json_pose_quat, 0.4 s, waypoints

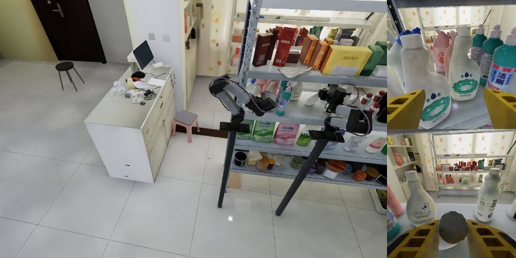R 283 -304 187, 99 7 -9, 7 -100 -2, 30. L 137 131 177, 96 -26 -9, -26 -97 -2, 72. Camera -1119 448 1031, 72 10 -69, 14 -99 0
{"right": {"position": [0.283, -0.304, 0.187], "rotation": [0.028, -0.738, -0.019, -0.674], "gripper": 0.030}, "left": {"position": [0.137, 0.131, 0.177], "rotation": [0.080, 0.730, -0.105, 0.671], "gripper": 0.072}}

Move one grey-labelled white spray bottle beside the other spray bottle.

{"right": {"position": [0.274, -0.308, 0.172], "rotation": [0.025, -0.752, -0.022, -0.658], "gripper": 0.027}, "left": {"rotation": [0.081, 0.730, -0.104, 0.671], "gripper": 0.073}}
